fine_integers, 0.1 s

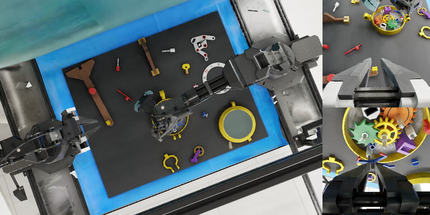R -93 -5 87, -24 -15 -96, 52 -86 1, 5. L 2 248 202, 0 -82 -58, -100 -1 1, 15. Camera -108 43 1361, 7 -2 -100, -35 -94 0
-9300,-452,8737,29179,8109,-4164,486,194,24805,20237,16585,-16330,8465,1520

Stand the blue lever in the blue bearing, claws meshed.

-8927,-332,7692,29131,7944,-3773,0,179,24801,20248,16586,-16324,8473,1621
